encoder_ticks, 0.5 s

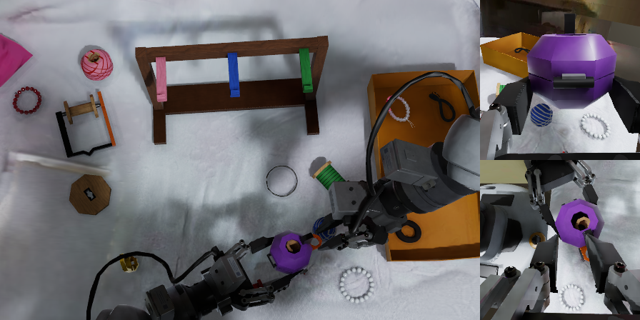R joints 43 41 -100 103 60 -14 -49, 352 -71 264, -24 56 -80, 97 13 -20, 27. L joints 84 -70 -14 -101 -12 -10 40, 341 -27 169, 51 -85 -12, -85 -52 12, 64. Camera 146 40 1229, 32 2 -95, 7 -100 0
2541,2519,909,3219,2732,1889,1488,27,3008,1248,1888,899,1909,1939,2504,64

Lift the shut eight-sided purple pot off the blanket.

2503,2617,944,3077,2625,2048,1339,26,3008,1247,1888,899,1909,1940,2503,23
